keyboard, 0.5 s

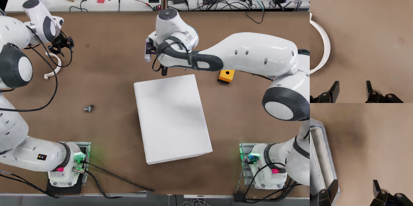R 35 879 485, 0 99 -10, 3 10 99, 64. L -541 946 638, -3 100 -2, 85 4 53, 47. Camera 1056, -2 95 32, 100 2 0

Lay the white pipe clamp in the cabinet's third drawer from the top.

R> x1 L> a6 f1 x1
